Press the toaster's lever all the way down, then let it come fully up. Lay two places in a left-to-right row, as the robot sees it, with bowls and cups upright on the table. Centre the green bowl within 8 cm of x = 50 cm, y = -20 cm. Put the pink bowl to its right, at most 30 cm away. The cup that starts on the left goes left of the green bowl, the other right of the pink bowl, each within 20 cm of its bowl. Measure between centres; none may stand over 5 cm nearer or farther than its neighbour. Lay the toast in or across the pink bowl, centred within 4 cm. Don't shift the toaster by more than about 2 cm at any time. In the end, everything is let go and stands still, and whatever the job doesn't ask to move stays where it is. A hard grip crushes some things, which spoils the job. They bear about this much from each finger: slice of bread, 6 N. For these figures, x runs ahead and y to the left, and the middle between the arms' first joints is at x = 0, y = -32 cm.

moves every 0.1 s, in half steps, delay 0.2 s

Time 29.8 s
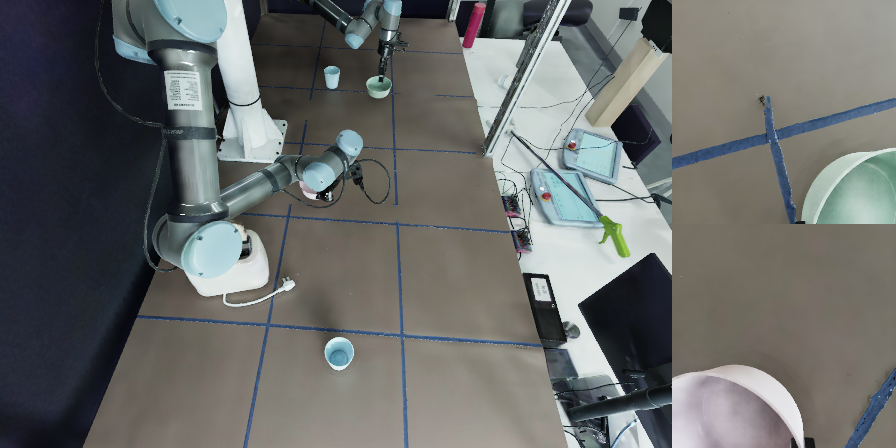C555 R484738443469594516525524406003 L553739621493598480473479406003

L477486263498478500498
L465478252496476500498
L458476275496478500498
L461478313496482500498
L469484367496486500498
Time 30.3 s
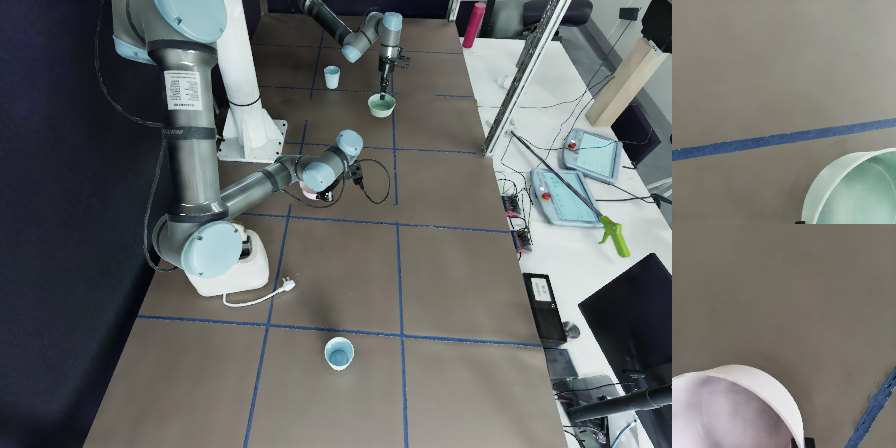C555 R484738443469594516525524406003 L551737584496597478485478404003

L480490418498492500498
L486496455
L493500479
L495502489
L497502494
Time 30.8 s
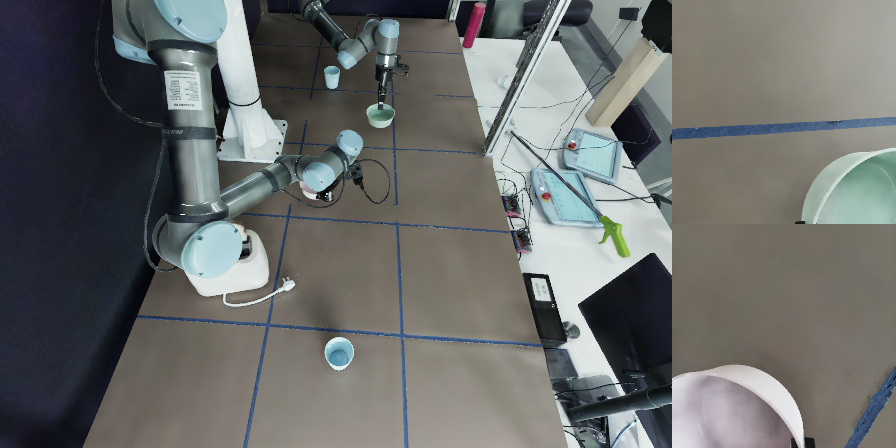C555 R484738443469594516525524406003 L547735566498597476491476403003

L498502496
hold
hold
hold
hold
